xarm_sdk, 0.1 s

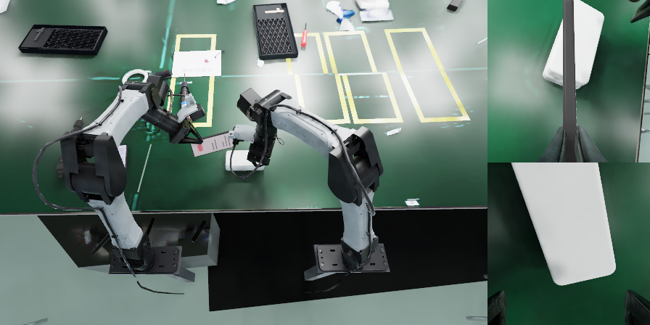R 310 -45 95, 1 10 -100, 97 -26 -2, 80. L 341 149 138, -9 -68 -72, -89 -27 37, 8. Camera -113 -7 848, 46 2 -89, -1 -100 -2
right.set_servo_cartesian([309.8, -45.2, 95.2, -179.1, -5.4, 74.8])
right.set_gripper_position(696)
left.set_servo_cartesian([341.2, 149.2, 138.5, 153.2, -35.7, -56.7])
left.set_gripper_position(67)

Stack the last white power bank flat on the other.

right.set_servo_cartesian([311.9, -113.7, 127.2, -182.1, -11.3, 52.2])
right.set_gripper_position(701)
left.set_servo_cartesian([300.7, 81.1, 135.6, 154.6, -36.6, -69.1])
left.set_gripper_position(0)
